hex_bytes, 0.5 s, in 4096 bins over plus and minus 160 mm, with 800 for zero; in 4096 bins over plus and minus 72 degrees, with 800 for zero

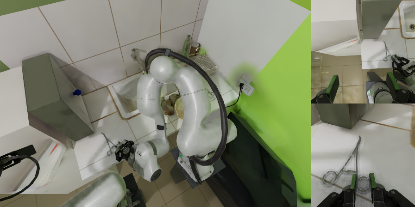R -229 943 257, -68 49 54, 60 -4 80, 28. L -418 474 94, -24 86 44, 88 0 48, 91. Camera 961, 0 86 51, 100 0 0

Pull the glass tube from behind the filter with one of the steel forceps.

7FB802801800800800FF4800800800800800800001
